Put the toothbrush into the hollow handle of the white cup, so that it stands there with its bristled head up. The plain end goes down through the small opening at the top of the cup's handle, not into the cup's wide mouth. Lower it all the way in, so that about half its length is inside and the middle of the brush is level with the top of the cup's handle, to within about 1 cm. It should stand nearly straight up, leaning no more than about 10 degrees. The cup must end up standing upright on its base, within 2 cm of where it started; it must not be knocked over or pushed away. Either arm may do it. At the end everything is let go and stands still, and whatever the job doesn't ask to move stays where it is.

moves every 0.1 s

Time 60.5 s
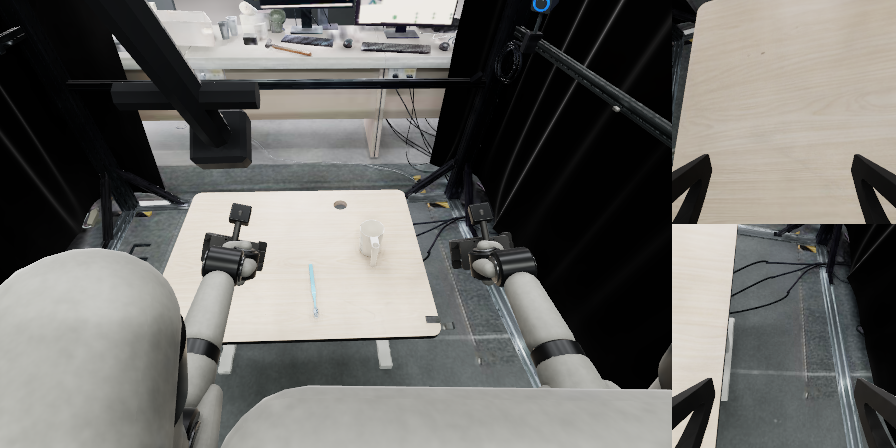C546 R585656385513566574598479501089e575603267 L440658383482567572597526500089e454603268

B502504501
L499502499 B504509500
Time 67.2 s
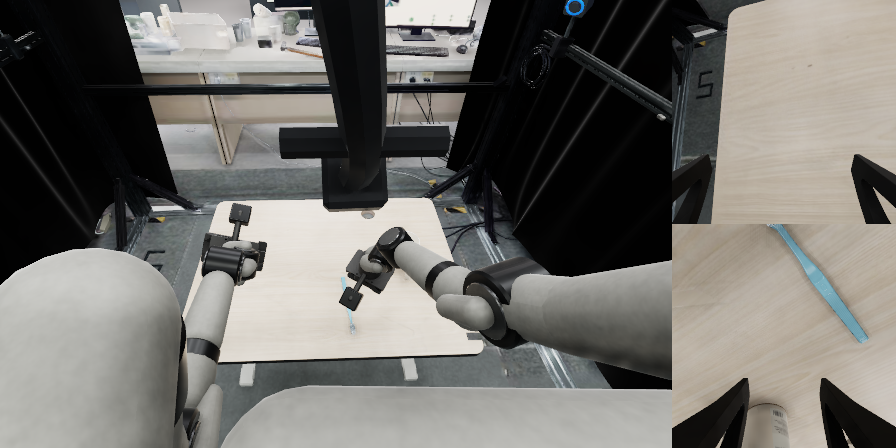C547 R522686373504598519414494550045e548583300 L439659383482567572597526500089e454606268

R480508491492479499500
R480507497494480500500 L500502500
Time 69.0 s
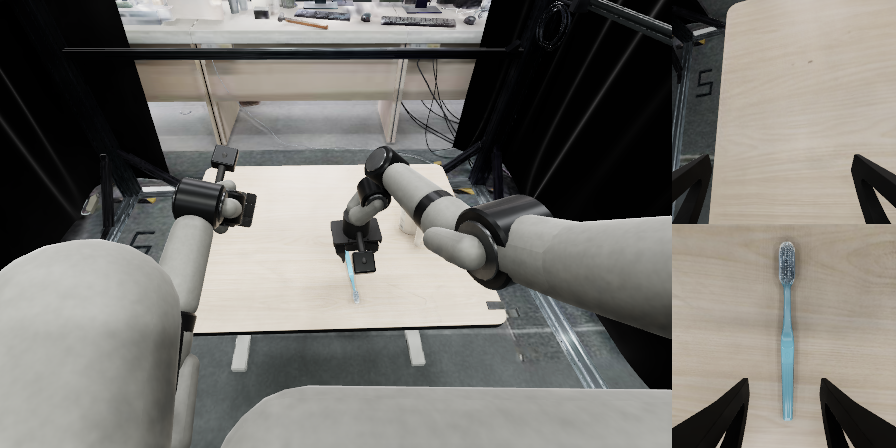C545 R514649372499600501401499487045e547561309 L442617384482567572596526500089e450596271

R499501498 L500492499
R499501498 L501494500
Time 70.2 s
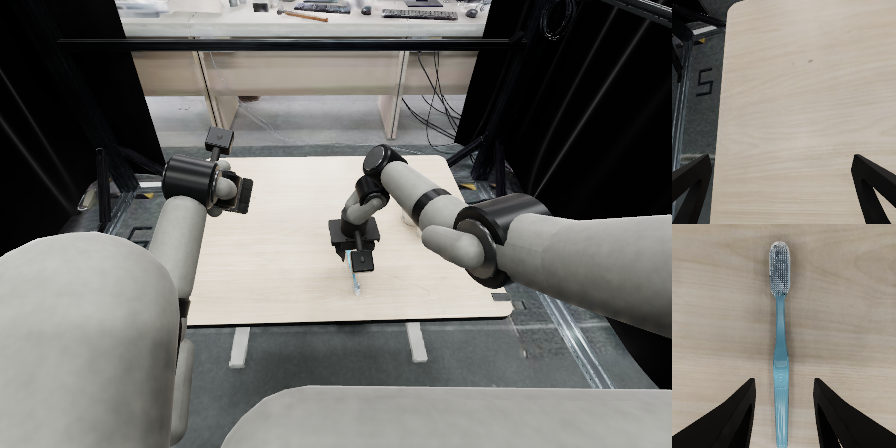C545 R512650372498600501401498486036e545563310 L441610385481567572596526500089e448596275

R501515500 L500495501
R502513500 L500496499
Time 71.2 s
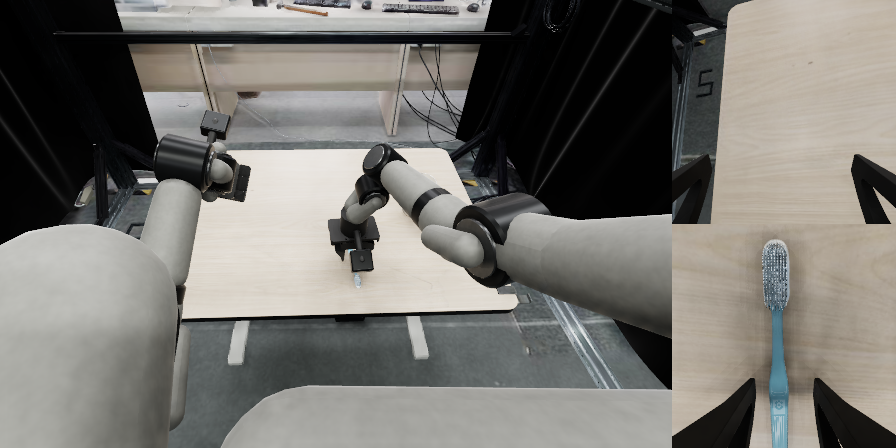C545 R511651371498600501401498486036e545564310 L442604384481567572596526500089e447595277

R503502499 L500498500
R502502500
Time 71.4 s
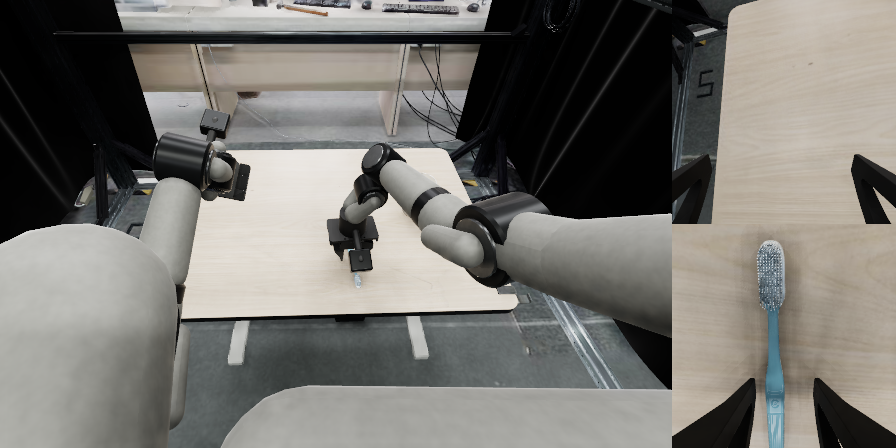C545 R511650371498600501401498486036e545564310 L442603384481567572596526500089e447595277

R504503500
R502503500
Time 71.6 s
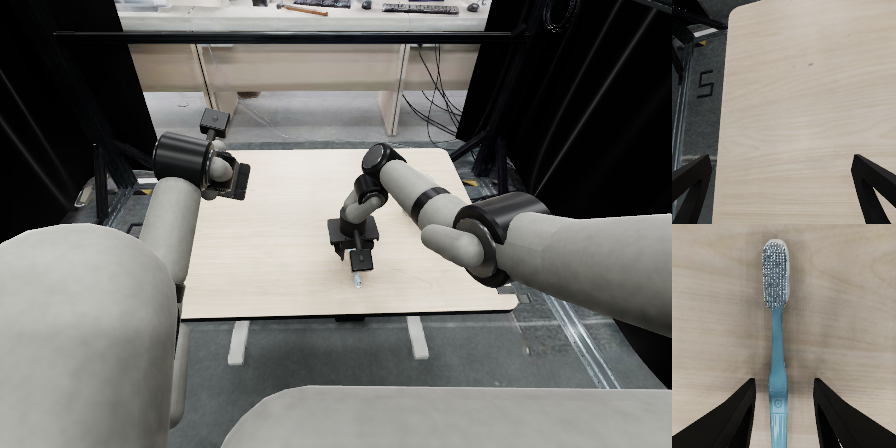C545 R511650372499600501401499486036e545564310 L442603384481567572596526500089e447595277

R501502499
hold
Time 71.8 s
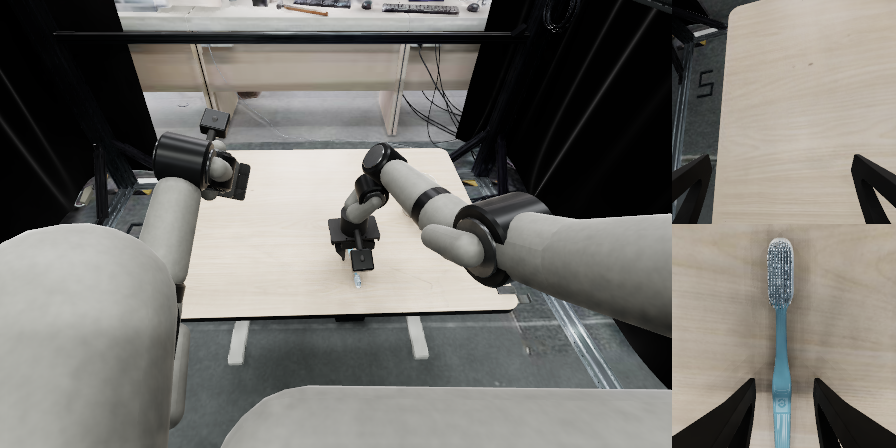C545 R512650371499600501401499486036e545564310 L442603384481567572596526500089e447595277

hold
R501502500
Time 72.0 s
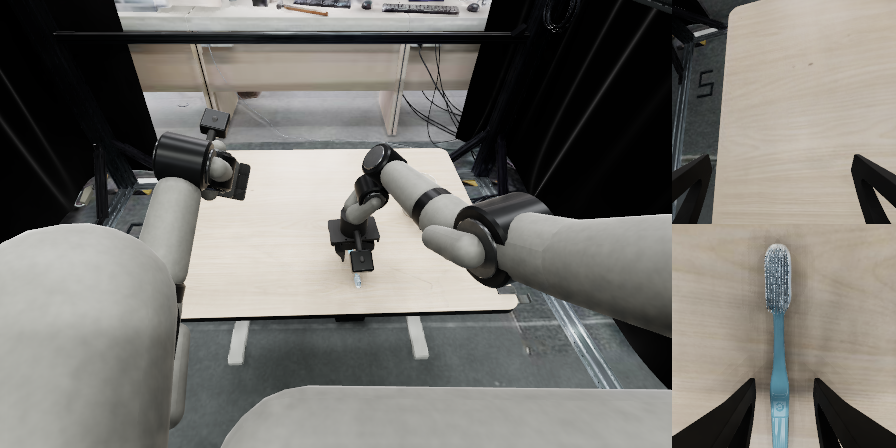C545 R512651371499600500401499486036e546564310 L442603384481567572596526500089e447595277

hold
hold
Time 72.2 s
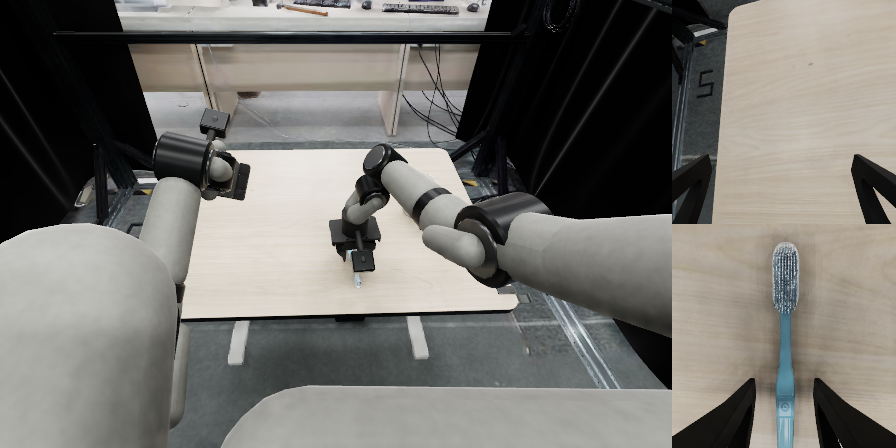C545 R513651371500600501401500486036e546564310 L442603384481567572596526500089e447595277

hold
hold
hold
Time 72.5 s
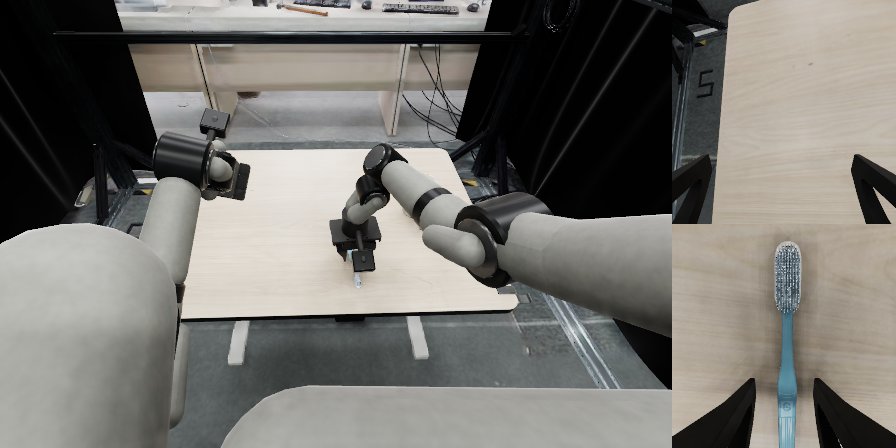C545 R513651372500600501401500486036e546564310 L442603384481567572596526500089e447595277

R498501500500500501487
R498502500500500501487
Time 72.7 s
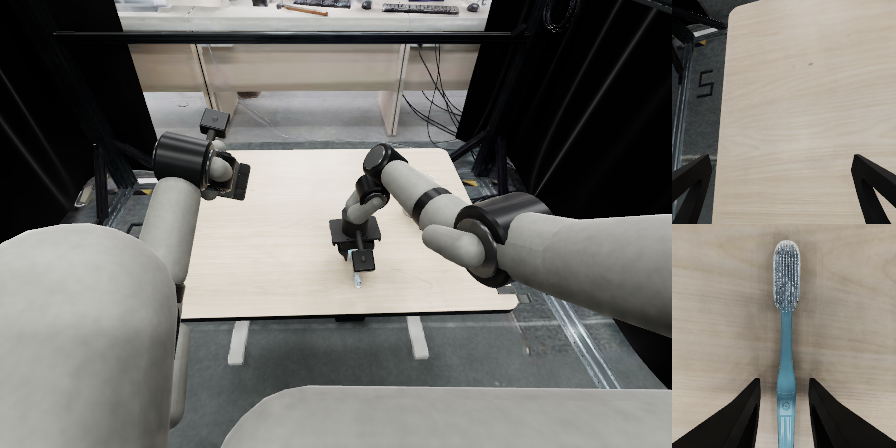C545 R513651372500600501401500486027e546564310 L442603384481567572596526500089e447595277

R499502500500500500470
R499501500500500500478
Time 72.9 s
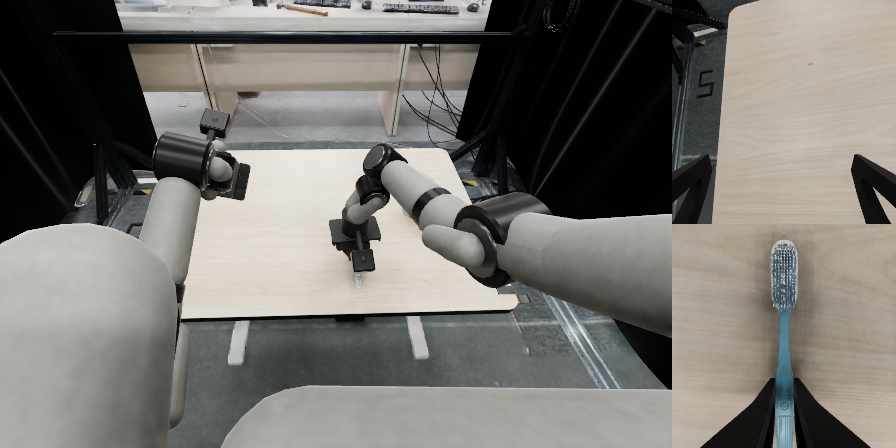C545 R512651372500600501401500486011e545564310 L442603384481567572596526500089e447595277

R499501500500500500490
R500501501500500500490
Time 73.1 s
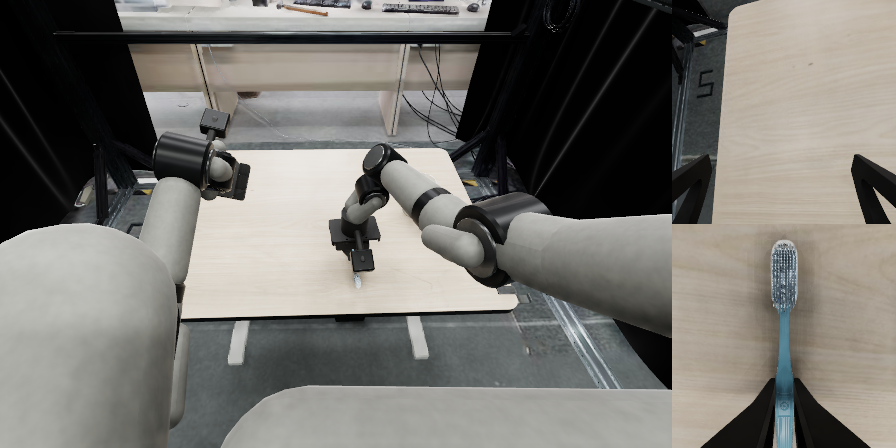C545 R512651372499600501401500486011e545564310 L442603384481567572596526500089e447595277

R501501501500500500490
hold
R501502500
R501502499
R501502499
R501502499
R501502500
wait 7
R499495499501501501490
R499489500502503502490
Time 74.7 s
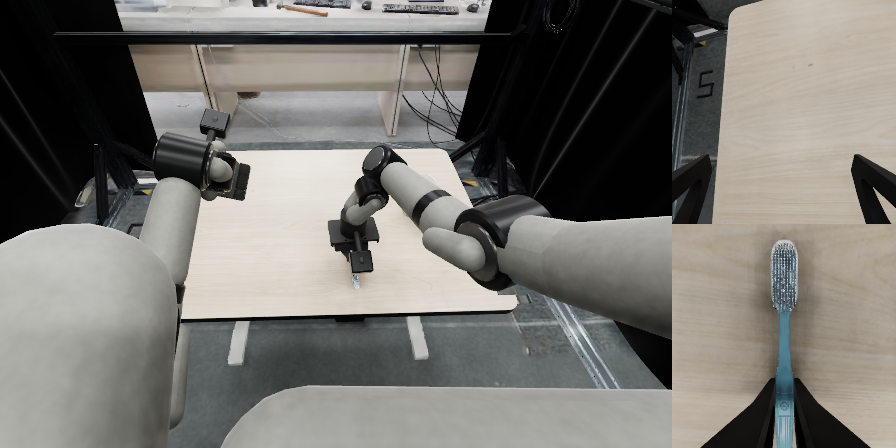C545 R511651371498600501401498486011e547564309 L442603384482567572597526500089e447594277

R503483507505506503490e523484499
R510487505504507501490e528487499 Le502491495
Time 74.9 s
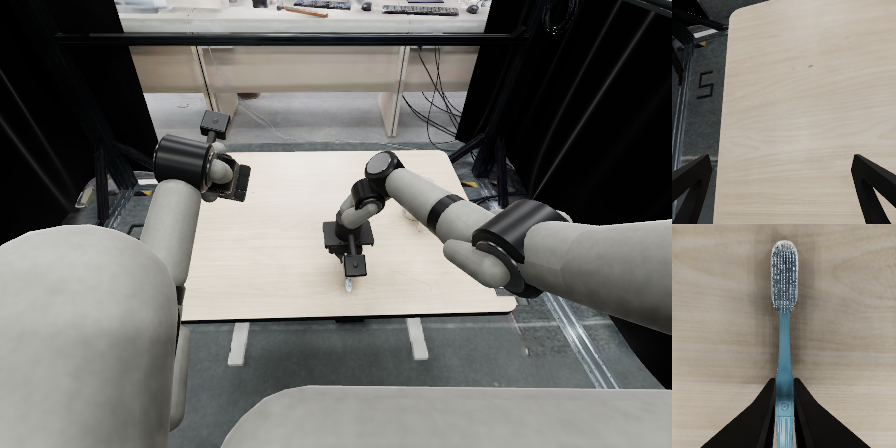C546 R506650369495600504401495489011e550566307 L439603383482567572597526500089e444594275

R517482507504510502490e537503491 L500502500e502493495
R512478505507514506490
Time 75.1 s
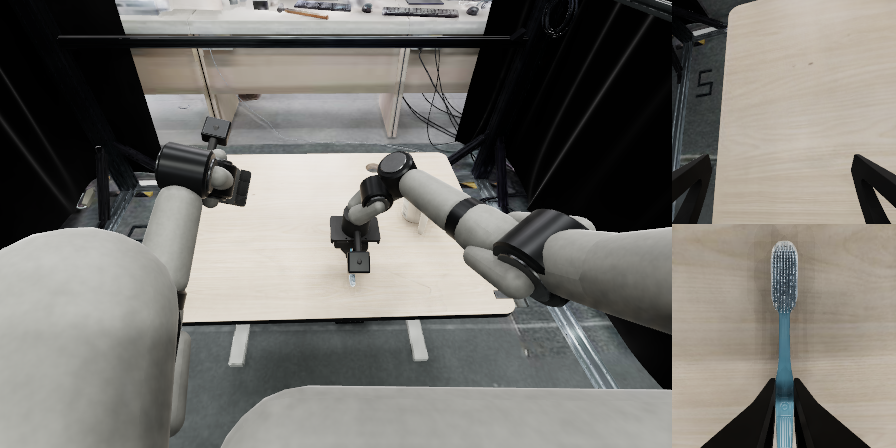C546 R509649371492599509400492498011e559571305 L440608383482567572597526500089e446597275

R508481500507515508490
R515486501506517507490
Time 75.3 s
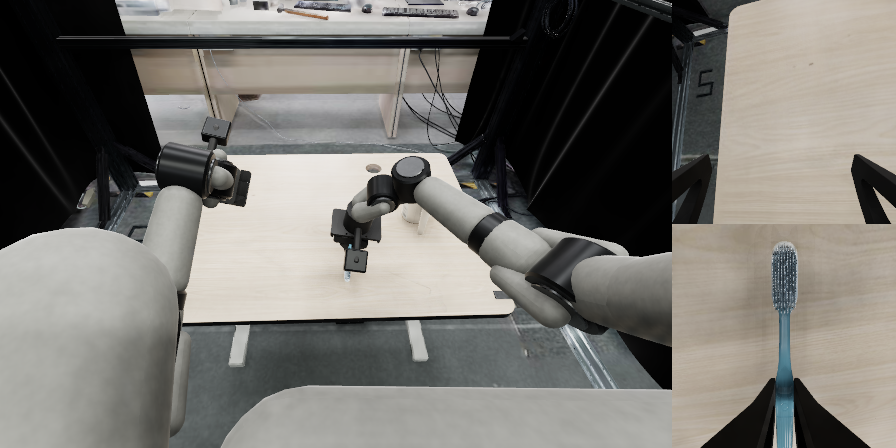C546 R510646372486598516402485508011e568576300 L440608383482567572597526500089e446597275

R515485503506517508490
R512482502506515509490
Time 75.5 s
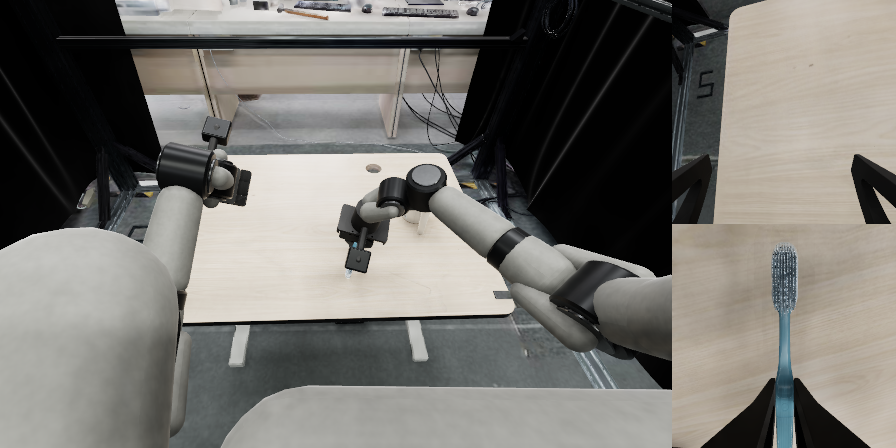C546 R511643372482596522404478518011e574580296 L440608383482567572597526500089e446597275

R511481503505515510490
R514481506504516511490
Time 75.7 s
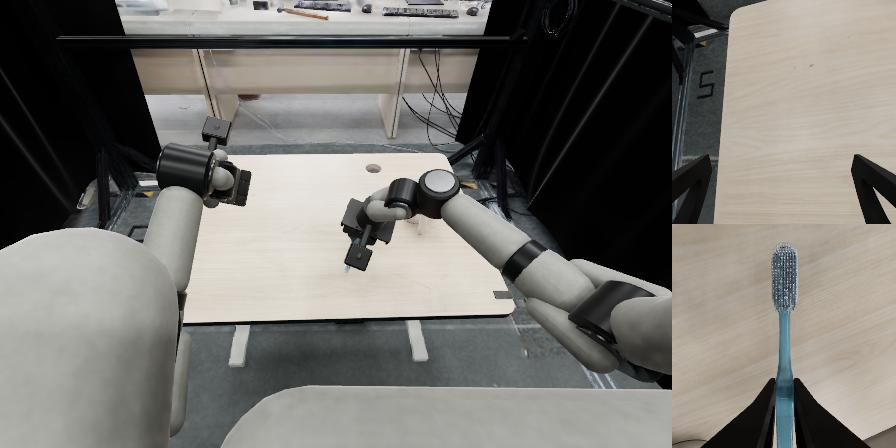C546 R513639373477593528409469528011e579583291 L440608383482567572596526500089e446597274

R514481506504516511490
R512481505504515512490
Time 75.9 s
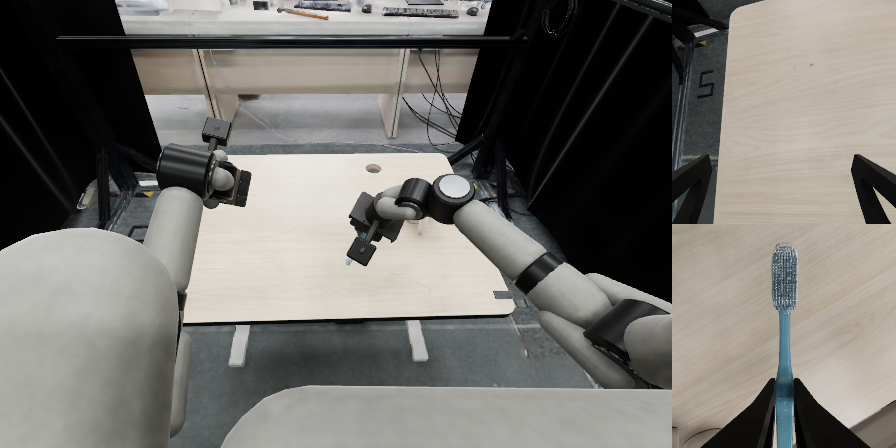C546 R516636375474590534415462537011e582586287 L440608383482567572596526500089e446597274

R511480505504514513490
R512479506503514514490e515505483
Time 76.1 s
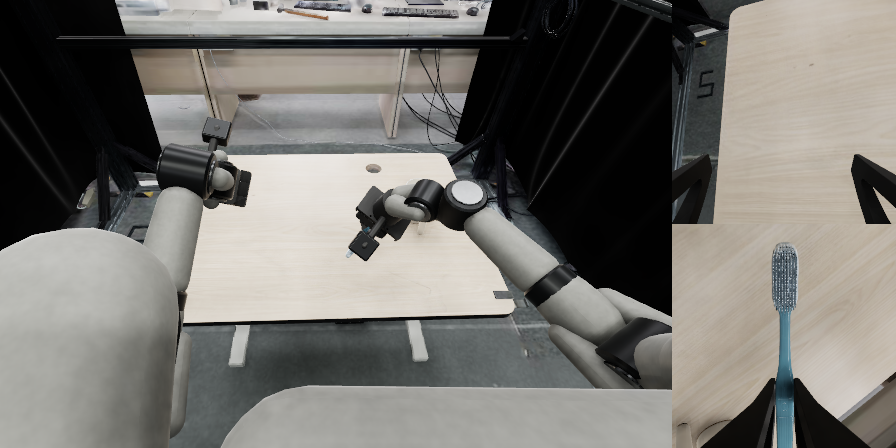C546 R518632376469587539423453544011e585588283 L440608383482567572596526500089e446597274

R513479507503514514490e513504484
R514479508503514515490
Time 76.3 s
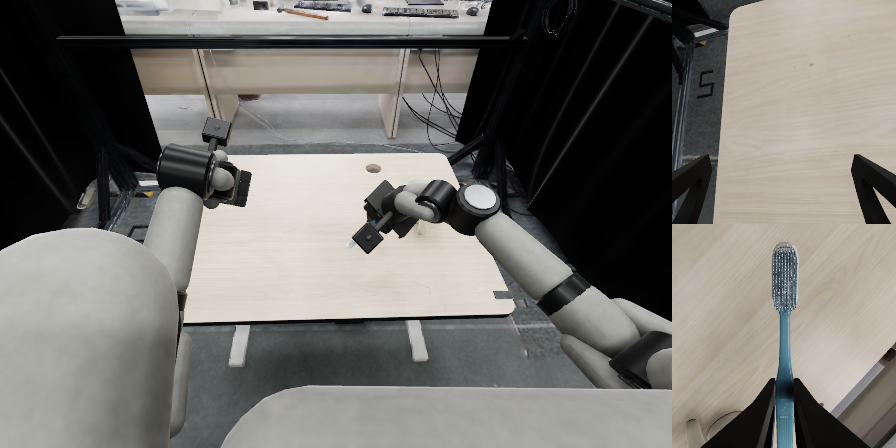C546 R521628377465582545433444550011e587590280 L440608383482567572597526500089e446597274

R514479508502514515490
R513481506501513515490
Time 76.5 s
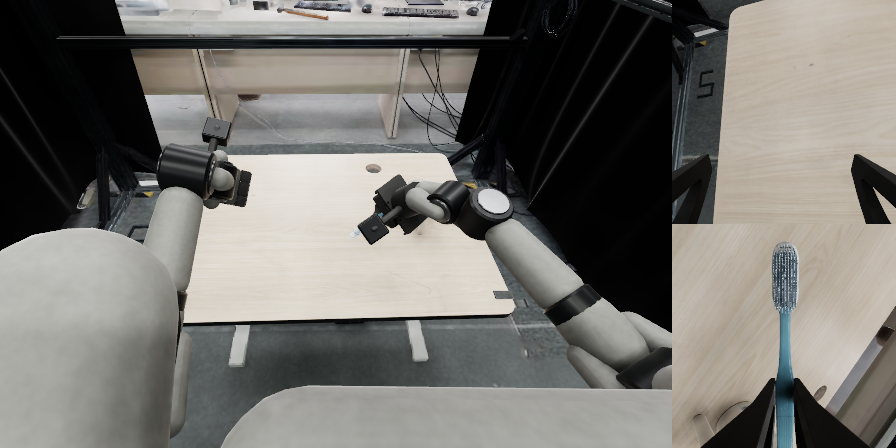C546 R523625379461578549445437555011e588592276 L440608383482567572597526500089e446597274

R513479507501512516490
R514479508501512517490
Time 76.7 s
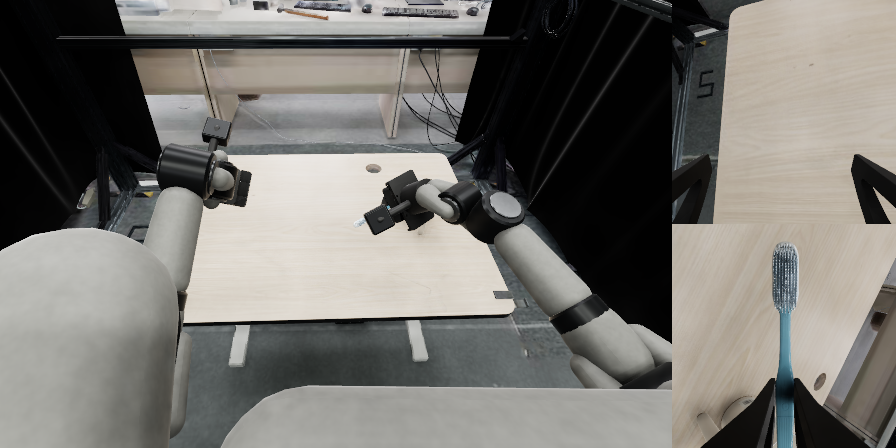C546 R526621380457573554458431559011e588594273 L440608383482567572597526500089e446597274

R514480509501512516490
R513480508500511517490
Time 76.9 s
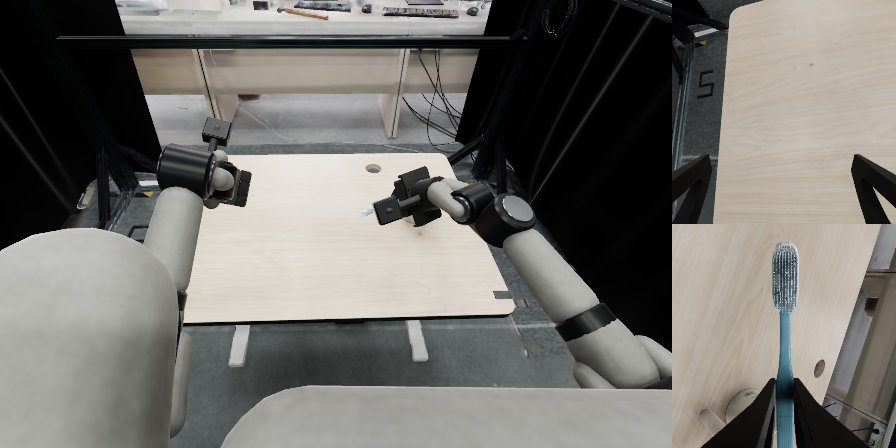C546 R530618382454568558470427562011e588596271 L440608383482567572597526500089e446597274

R513479509500511518490
R512477510500511518490
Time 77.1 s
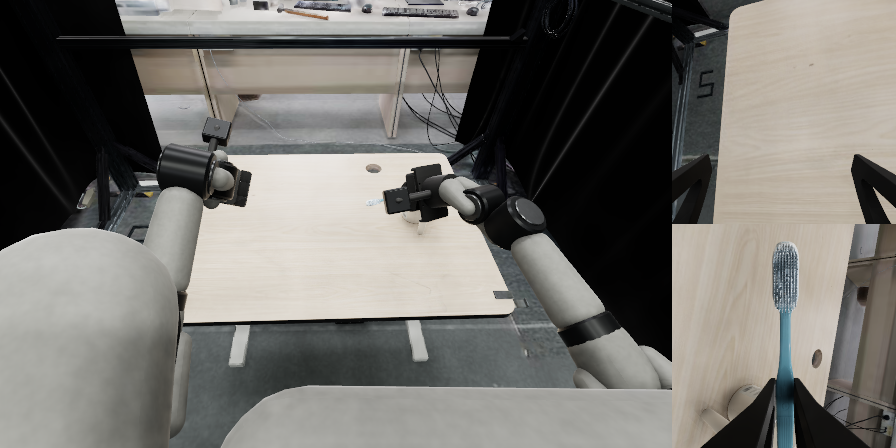C546 R533615383451562561484425564011e587598269 L440608383482567572597526500089e446597274

R511478509500510518490
R512478510500509519490
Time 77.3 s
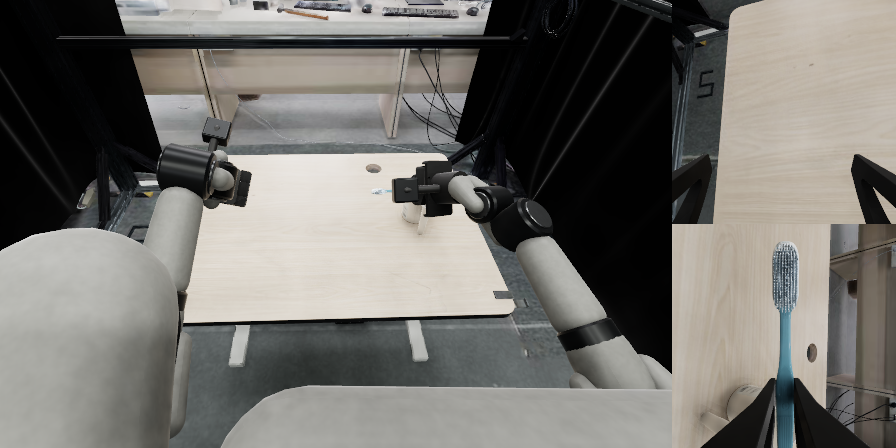C546 R536612385448556565498424565011e585599267 L440608383482567572597526500089e446597274

R513479510499509519490
R512480510498509519490
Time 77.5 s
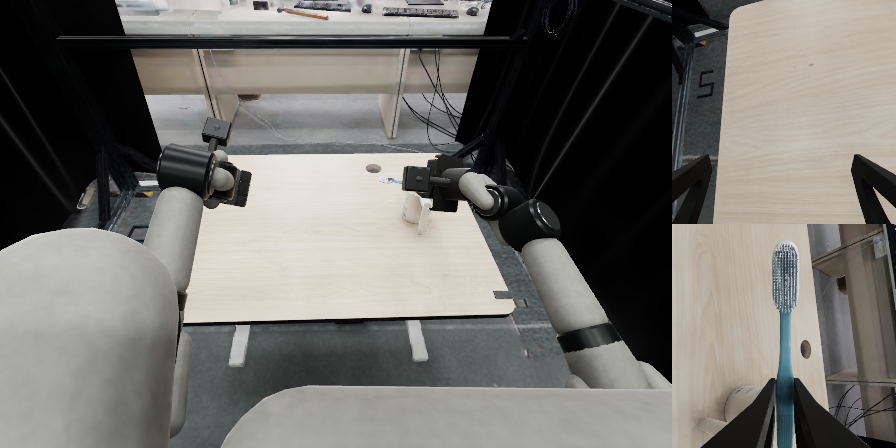C546 R539608387446550567512425565011e583601266 L440608383482567572597526500089e446597274

R512481509498508520490e493503500
R512482509498507520490e493503501
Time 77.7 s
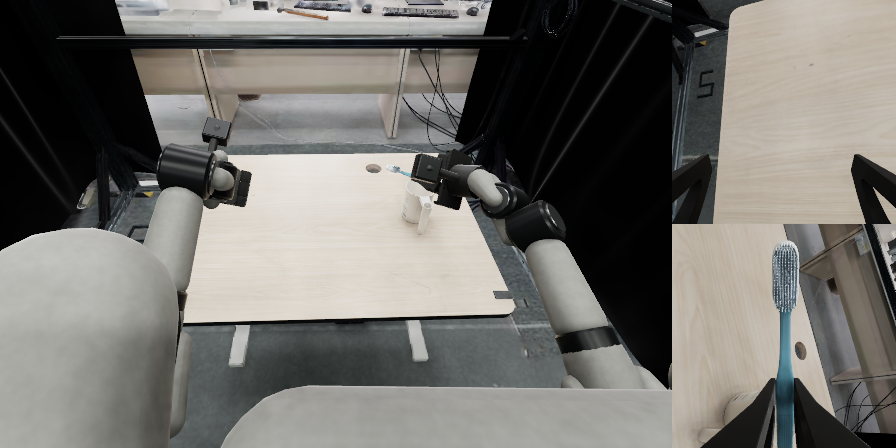C546 R541605388443543570526429565011e581602266 L440608383482567572597526500089e446597274

R514483510498507519490
R513486510497507520490
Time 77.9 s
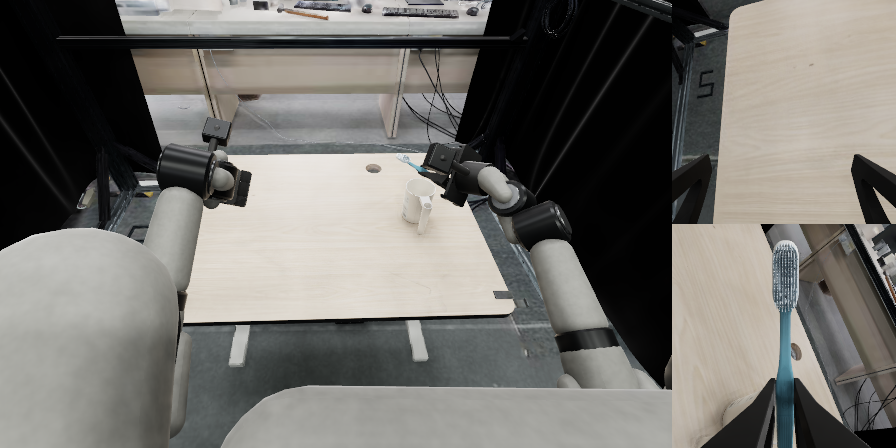C546 R545602390441537572538434565011e579603266 L440608383482567572597526500089e446597274

R511486509496507520490
R511486509496506520490
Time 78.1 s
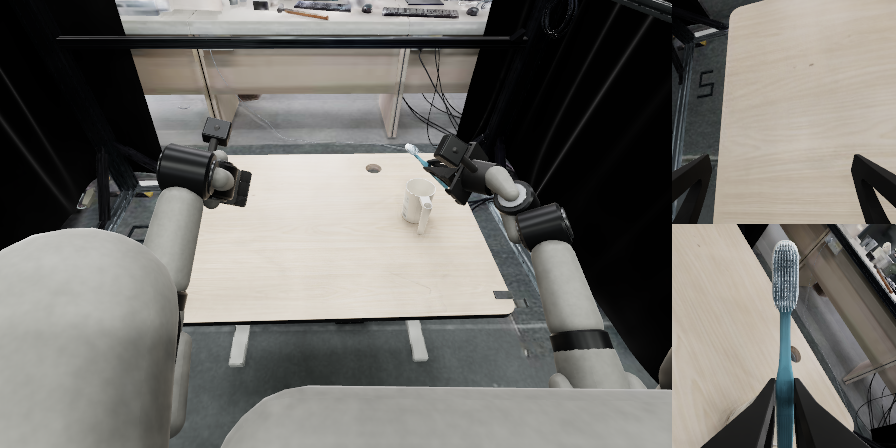C546 R547600391440531574549441564011e577604266 L440608383482567572597526500089e446597274

R510486508497505520490
R509489507496504521490
